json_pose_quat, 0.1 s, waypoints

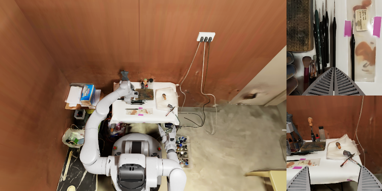R 355 -247 154, 93 3 -38, 1 -100 -5, 119. L 627 83 30, 4 -4 -100, -100 0 -4, 0. Camera -115 -44 1391, 52 0 -85, 2 -100 2
{"right": {"position": [0.355, -0.247, 0.154], "rotation": [0.023, -0.830, 0.010, -0.557], "gripper": 0.119}, "left": {"position": [0.627, 0.083, 0.030], "rotation": [0.002, 0.708, -0.706, 0.029], "gripper": 0.000}}

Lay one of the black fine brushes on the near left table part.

{"left": {"position": [0.624, 0.085, 0.047], "rotation": [0.002, 0.712, -0.702, 0.031]}}
